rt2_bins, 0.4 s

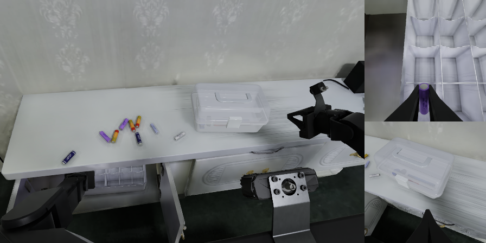R 506 -286 517, 77 27 -58, 34 -94 1, 0. L 654 359 79, 66 -3 -75, -5 -100 0, 12. Base. Camera 81 193 1022, 64 -23 -73, -20 -97 12

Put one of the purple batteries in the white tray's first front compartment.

0 128 128 128 128 128 128 255 129 128 127 128 127 129 255 128 128 128
